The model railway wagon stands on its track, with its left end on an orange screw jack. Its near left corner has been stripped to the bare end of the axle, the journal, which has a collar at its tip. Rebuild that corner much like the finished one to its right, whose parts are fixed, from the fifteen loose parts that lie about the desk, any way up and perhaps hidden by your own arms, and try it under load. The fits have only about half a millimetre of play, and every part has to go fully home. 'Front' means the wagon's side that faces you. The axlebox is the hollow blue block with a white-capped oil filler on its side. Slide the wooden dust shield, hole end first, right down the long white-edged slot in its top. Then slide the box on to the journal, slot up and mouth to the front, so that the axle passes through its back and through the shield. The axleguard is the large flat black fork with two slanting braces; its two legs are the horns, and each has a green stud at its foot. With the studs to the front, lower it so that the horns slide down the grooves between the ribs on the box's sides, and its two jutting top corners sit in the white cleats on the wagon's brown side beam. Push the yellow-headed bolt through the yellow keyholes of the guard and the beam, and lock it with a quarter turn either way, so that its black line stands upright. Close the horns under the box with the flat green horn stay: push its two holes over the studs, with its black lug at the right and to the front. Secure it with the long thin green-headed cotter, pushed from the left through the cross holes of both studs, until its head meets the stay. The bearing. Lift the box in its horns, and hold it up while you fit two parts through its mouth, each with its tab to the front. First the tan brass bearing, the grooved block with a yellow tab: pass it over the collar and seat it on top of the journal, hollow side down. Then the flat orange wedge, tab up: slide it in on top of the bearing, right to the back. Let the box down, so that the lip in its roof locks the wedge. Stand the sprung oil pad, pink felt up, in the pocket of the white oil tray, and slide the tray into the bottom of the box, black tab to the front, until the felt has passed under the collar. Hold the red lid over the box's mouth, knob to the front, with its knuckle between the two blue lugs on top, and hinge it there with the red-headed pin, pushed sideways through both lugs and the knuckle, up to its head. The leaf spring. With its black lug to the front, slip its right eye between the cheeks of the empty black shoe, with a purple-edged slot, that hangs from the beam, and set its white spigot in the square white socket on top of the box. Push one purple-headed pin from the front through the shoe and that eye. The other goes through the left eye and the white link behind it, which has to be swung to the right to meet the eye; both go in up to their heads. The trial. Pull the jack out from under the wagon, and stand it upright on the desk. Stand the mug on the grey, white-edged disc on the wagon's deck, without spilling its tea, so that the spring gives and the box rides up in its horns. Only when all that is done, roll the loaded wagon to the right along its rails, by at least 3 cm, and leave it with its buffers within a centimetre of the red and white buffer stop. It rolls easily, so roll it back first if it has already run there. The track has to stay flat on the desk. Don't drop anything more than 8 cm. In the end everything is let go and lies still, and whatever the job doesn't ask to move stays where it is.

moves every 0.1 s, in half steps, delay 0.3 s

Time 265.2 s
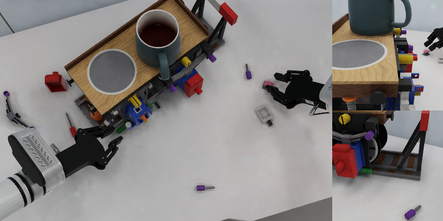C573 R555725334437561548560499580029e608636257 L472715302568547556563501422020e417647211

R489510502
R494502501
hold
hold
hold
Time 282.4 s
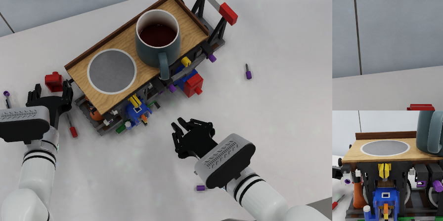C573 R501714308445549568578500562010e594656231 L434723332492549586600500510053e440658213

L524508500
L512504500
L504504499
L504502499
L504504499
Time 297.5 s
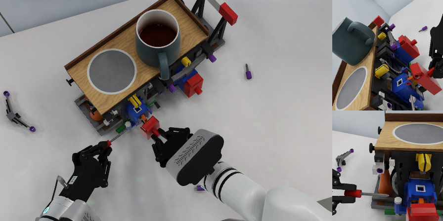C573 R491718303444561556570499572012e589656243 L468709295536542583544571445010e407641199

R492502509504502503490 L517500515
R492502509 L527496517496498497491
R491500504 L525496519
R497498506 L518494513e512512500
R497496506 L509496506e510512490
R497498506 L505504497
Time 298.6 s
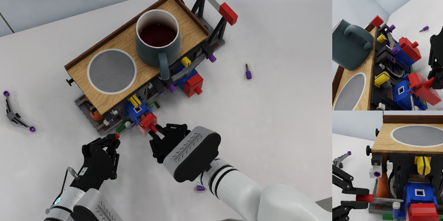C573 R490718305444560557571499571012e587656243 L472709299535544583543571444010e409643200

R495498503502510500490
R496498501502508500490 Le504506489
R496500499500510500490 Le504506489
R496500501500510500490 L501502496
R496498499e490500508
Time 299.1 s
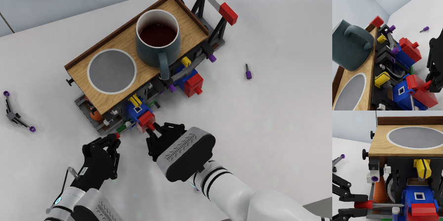C573 R489718306447559561575499566012e583658243 L472709299535544583543571444010e410644200

Re499496516
R499498504
hold
hold
hold
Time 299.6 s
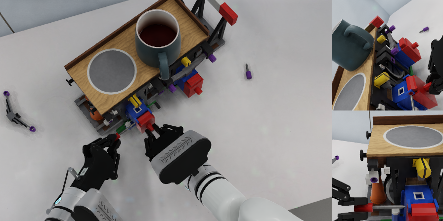C573 R488718306451559564579499562012e580659242 L472709299535544583543571444010e410644199

hold
R500498500 L504502503
L507504505500498498491
L509502506
Re503494519 L511500508
Re504492523 L511500508
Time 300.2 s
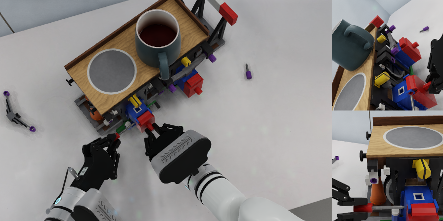C573 R488718306451559564579499562012e581658242 L472709299535544583543571444010e410644199

L511500508
L507500505
hold
hold
hold
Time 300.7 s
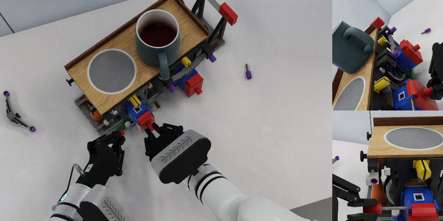C573 R488718306451559564578498562012e581658244 L474709301535544583544571445010e412646201

hold
hold
hold
hold
L503500505
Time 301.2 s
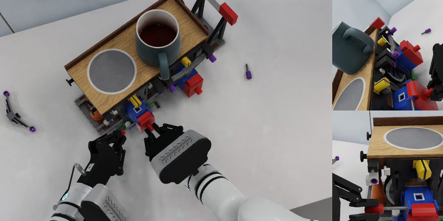C573 R488718306451559564578499562012e581658245 L475709301534544583544571445010e412646201

L509500508
L512500510
L512500510
L512500510
L512500510
L512500510
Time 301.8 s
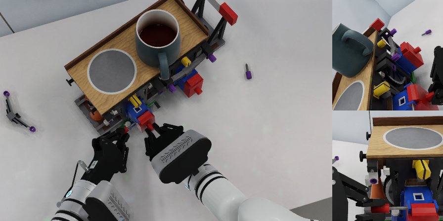C573 R488718306451559564579499562012e581658245 L477709303535544583544571445010e413646203

L512500510
L512500510
L512500510e512510502
L507500505e509508496
hold
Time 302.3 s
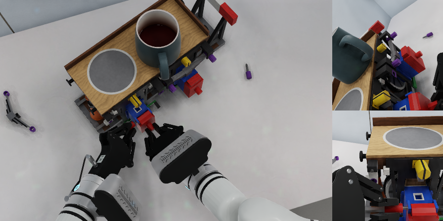C573 R488718306451559564579499562012e581658245 L480709305535544583544571445010e415647206

hold
hold
R498498498500500500514 L500500500498500500514
R498498498500500500507 L500500500498500500508
R498500498500500500505 L500500500500500500505
R504502503
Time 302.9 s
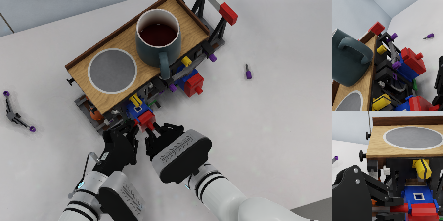C573 R489718306451559564579499562012e581658245 L481709306534544583544571445011e416648207

R504502503
R504502501
hold
hold
R510490490 L493490484
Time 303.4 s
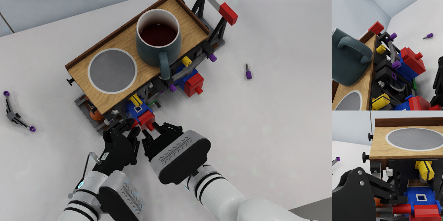C573 R488718306450559564578499562019e581658245 L481710306534544583544570444018e416648206

R518478479 L485482469
R523474474 L462488452492476488500
R525478476 L445494445486452477500
R517488487e517494505 L436508450481432462500e553546402
R507496497e508494514 L432518463480418454500e589558405
R502496502 L428528470485410448500
L429528479491410450500
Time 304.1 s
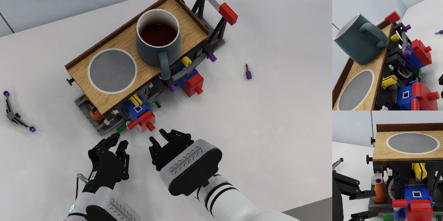C573 R492713301451559564579499562019e586657242 L473706297520545587564561453018e416649197

L459518488495448473500
L496504497498486491500
hold
hold
hold
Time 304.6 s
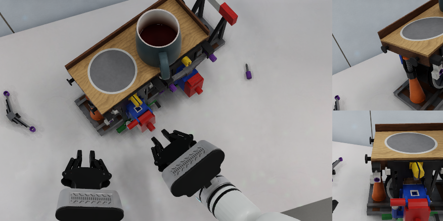C573 R493713301451559564579498562019e586656244 L457711292483553583595530500018e437659182

hold
L483502503496486491510
L466506508491470482510
L447510513485450471507
L436512515481436462500e547514576
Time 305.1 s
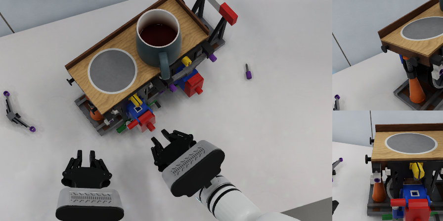C573 R493712301451559564579499562019e586656244 L456711292482554582596529502019e438660184

L446510514483438460500e527506595
L458508517486446465500
L469506515488460475500
L481504513491474484500e486486565
L493502507496488491500
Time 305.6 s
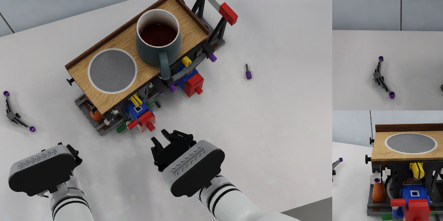C573 R493712301451559564579499562019e586656244 L438714294463572559588506547027e446662197

L493498503
hold
hold
hold
hold
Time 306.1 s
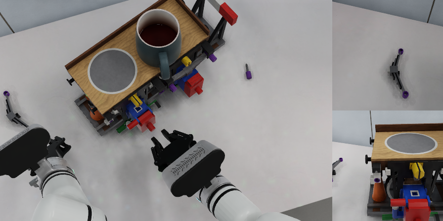C573 R493712301451559564579499562019e586656244 L435715296463579548579500561027e445660209

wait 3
L485510517
L471520535
L461528548
L457534555500500502500e460472552
L468534541e459474545
L475524528
L489524514
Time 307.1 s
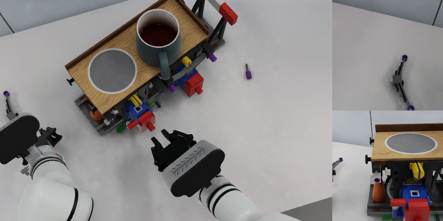C573 R493712301451559564579499562019e586656244 L429720303463580548578500562027e442658213

L494522509
L497520508e483486517
L499518508e480484519
L490506508
L495502503
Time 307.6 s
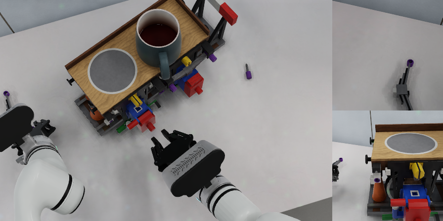C573 R493712301451559564579499562019e586656244 L424726308461579547578501562027e438655219

hold
hold
hold
R495490493505486505500 L500502500500500500473
R493480484510474510500 L500500500500500500473
R497468475519456518500 L502500500500500500485
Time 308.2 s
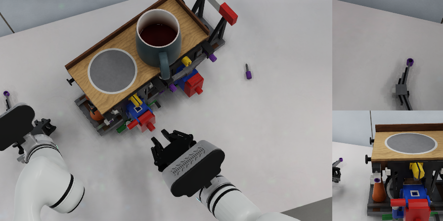C573 R493712301451559564579499562019e588656244 L424729309462579548578500562027e435653221

R496458465526440523500 L502500500500500500490e484488509
R498458469527442519500 L500500500500500500490e482486511
R506490467517460507500 L492498501500500500490
R499490453514456511500
R494486464510466512500e477516471
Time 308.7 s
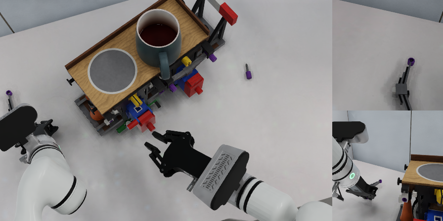C573 R489702296422539549553498585019e600651240 L424729309462579548578500562011e434652222

R490472468507468518500 L502480500
R490464466515456519500 L502460500e471480513
R491468474513462517500 L515440486503504494490e457484492
R490474478510472512500 L524426470506508491490
R494486489505486507500 L544432447510512481490
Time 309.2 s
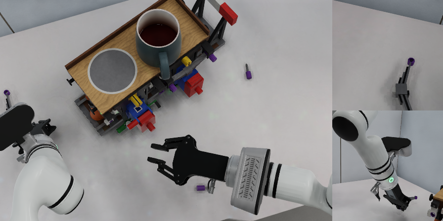C573 R489697288406525523521488597019e597654230 L424726309462579548578500562011e432651221

R496496497 L559440432513516474490
L569448423514520466490
L571452424517524461490
L577458427521530453490
L581462426522534447490
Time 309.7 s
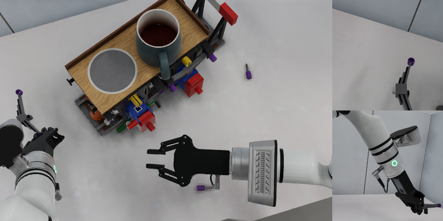C573 R488693285402517509506484598019e595654238 L437708300482578560584480551011e420649208

L580464421523536443490
L580464421521536443490
L565470435518534444490
L556470449520534445490
L535480476523532453490
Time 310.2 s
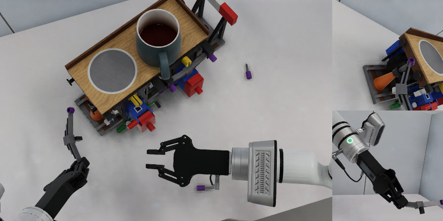C573 R488693285402517509506484598019e595655238 L462695283537559572574435516011e405637180

L528494489522532459490e511532594
L524506502516524470490
L524512502508518477490
L514508501503510486490
L508502499e511516498
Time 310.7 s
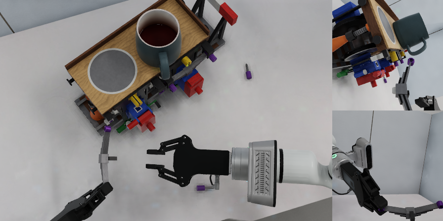C573 R488693285402517509506484598019e595655238 L472693274571527565544411489011e397626195

L505500497e502506490
L499506494
L499506496
L499504496
hold
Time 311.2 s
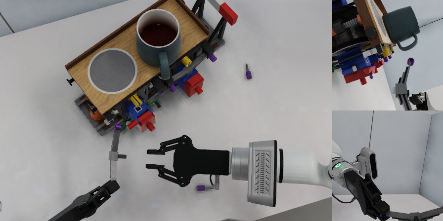C573 R488693285402517509506484598019e594655238 L475693275578516560534408481011e402634200

hold
hold
R482502501504500503500
R461506501508500503500
R457504500506500503500
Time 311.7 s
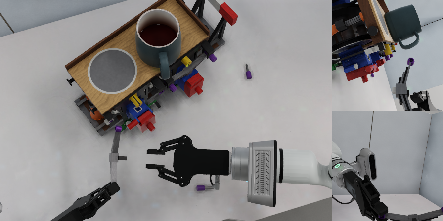C573 R488693285402517509506484598019e594655238 L475694274579517560534408482011e402634200

R465504502
R473504503
R475504502
R478504500
R480504500
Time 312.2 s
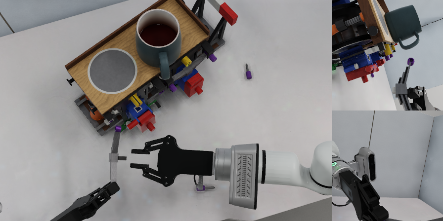C573 R480694286401514509506480598019e589657238 L475694274579517560534408482011e402634200

R487504502
R496502501
hold
hold
R500502500500500500481
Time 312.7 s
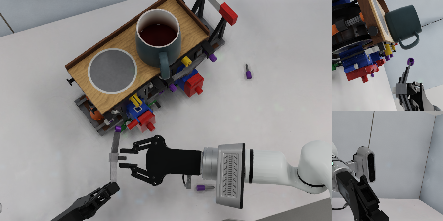C573 R476695286401514509506480598019e586658240 L475694274579517560534408482011e402634200

R500502500500500500481
R500500500500500500492
R502500500500500500495
R500500500500500500495
R500500500500500500495
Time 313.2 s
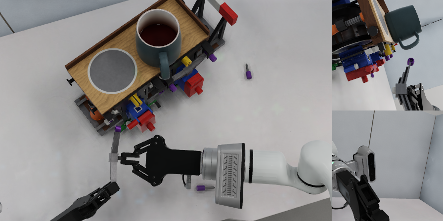C573 R476695286401514509506480598006e585658240 L475694274578517560534408482011e402634200

hold
hold
hold
hold
L500500500500500500514
L500500500500500500510
L500500500500500500508
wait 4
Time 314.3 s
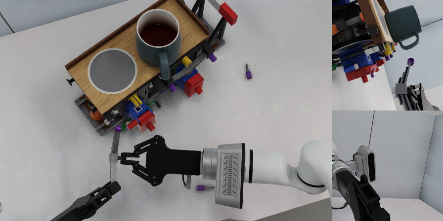C573 R476695286401514509506480598007e585658240 L475694274578517560534408482020e401634199

hold
L488498490
L475494481
L458508474510500514500
L447518470520502524500e497500453
L465552491538506548500e514524456
L492586509554508569500
R508496510493512495495e528492491 L512590521556510569500
R515492519488524490494e547488476 L510588524555508567500
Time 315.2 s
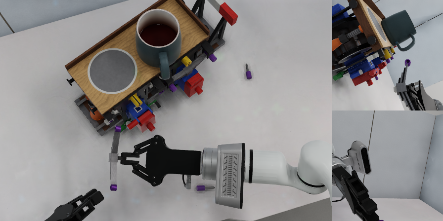C573 R476695286401514509506480598007e586657239 L466696270577520561546417470020e401634194

R530494538481542482494 L510574522546506557500
R536504547476552475494 L514564515538506548500
R530498534489536484495 L508534510520504524500
R525498541496532489494 L509522506512502512500
R523512531490530490494e509466573 L503510507510500510500e519514495
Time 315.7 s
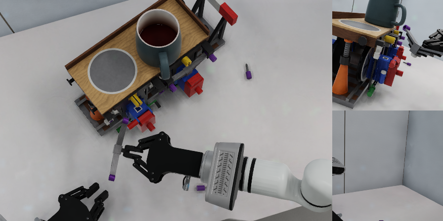C573 R477694289406523523521490597007e593655236 L466716275566532568575476439020e410644189

R529514542485542483494 L509514506510502512500
R530528548481550482494 L506512503508502510500
R519530542482546487495e439530509 L504506501
R498522532489526494495
R477512524494510499495
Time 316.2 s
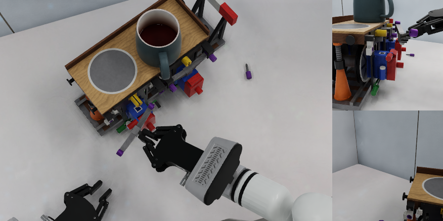C573 R486698299426543553557498582007e598647253 L466722277561533572576500435020e416650189

R485506516
R489498502
R496500499
hold
hold
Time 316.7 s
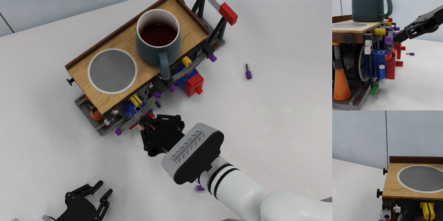C573 R485702306439550561571500571007e589650255 L467723277561533572576501435020e417650189

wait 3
R495500503505504505494
R493500507509510508494
R493506505508512510494
R491508504508512510494
R491514504507510507494
R489512504505508507494
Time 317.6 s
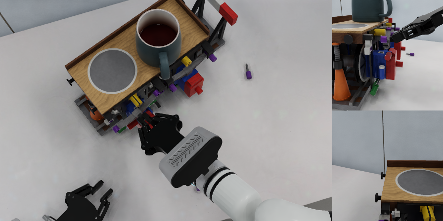C573 R484702307439546565573499569007e587653252 L467723277561533572576501435020e417650189

R493508505498504500494
R495502503491502494494
R495496503489500494494e492488541
R497498504489500492494e491484547
R499498504495500495494
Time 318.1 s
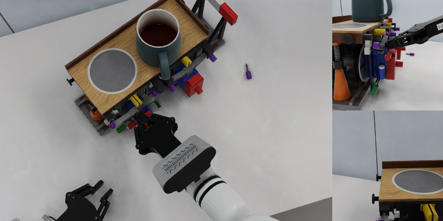C573 R482704309443541571578500563007e582657245 L467723277561533572576501435020e417650189

hold
hold
hold
R506502503
R508502503
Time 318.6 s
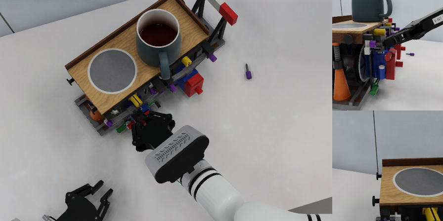C573 R482704310445547569578500563007e580655251 L467723277561533572576501435020e417650189

R507500505
R507500505
R507500505
R507500505
R506500503e502494513
R502500502e498494512
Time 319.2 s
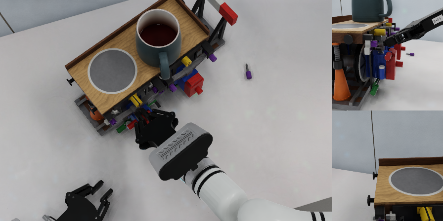C573 R483704311445547569578500563007e582655252 L467723277561533572576501435020e417650189

hold
hold
hold
R502500500
R504500503
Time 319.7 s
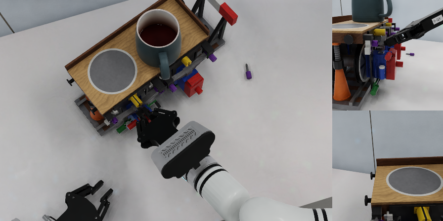C573 R484704311445547569578501563007e582654253 L467723277561533572576501435020e417650189

R502502502
R500504500
R500506500
R498506500
R498506500
R498506498
R498506498e496496509
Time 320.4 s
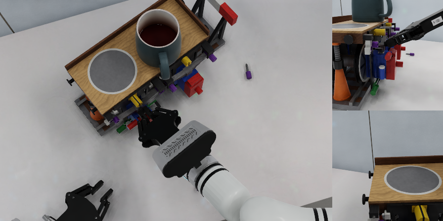C573 R484705312445547569578500562007e582654253 L467723277561533572576501435020e417650189

Re496496509
hold
hold
hold
R502502500500500498514
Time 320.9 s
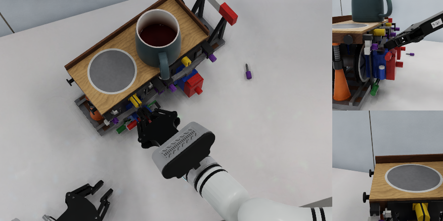C573 R484706312444547569578501563007e582654254 L467723277561533572576501435020e417650189

R502502500500500498507
hold
hold
hold
hold
hold
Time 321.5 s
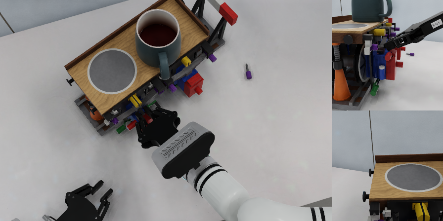C573 R484706312445547569578500563014e582654254 L467723277561533572576501435020e417650189

R510490488
R519480473
R555492480498510502500
R587506494498520500500
R612528513498528498500
R617540526496532499500e535508429
R624550531496536497500e528508428
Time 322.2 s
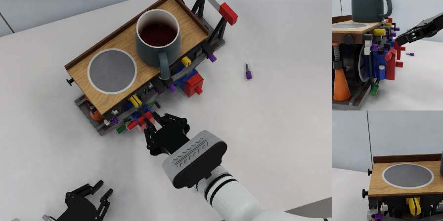C573 R491704308447547571580500560013e587654250 L467723277561533572576501435020e417650189

R621552527496536497500
R615548527496534497500
R617544530496534497500
R601538525496528499500e503502464
R588534520498524500500e500504467
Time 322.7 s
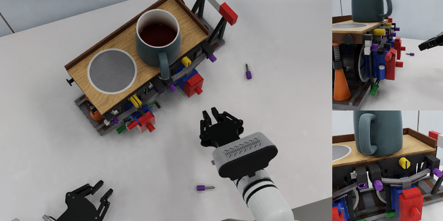C573 R518714314468550581593501536013e594655237 L467723277561533572576501435020e417650189

R561528511498518500500
R543518508498512500500
R519508506500506502500
R506504501
hold
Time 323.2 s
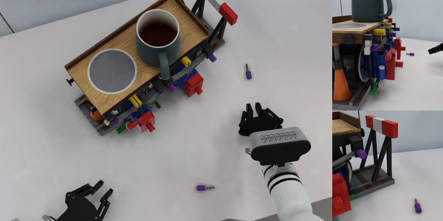C573 R544723320490552585599500512013e595655230 L467723277561533572576501435020e417650189

hold
hold
R496498524500500500516
R493498550500500500516
R489500571500500500510
R485504579
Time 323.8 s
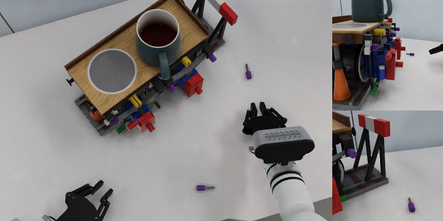C573 R546724322492552585600500510016e595655231 L467723277561533572576501435020e417650189

R487510561
R487518536
R492520521
R493514517
R493514515
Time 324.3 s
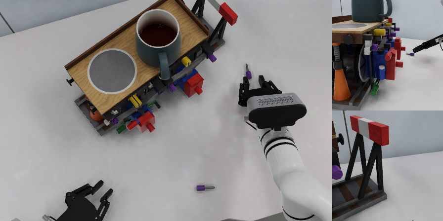C573 R545726337493553585600500509028e590656242 L467723277561533572576501435020e417650189

R495514515
R494508509
R495502503
hold
hold
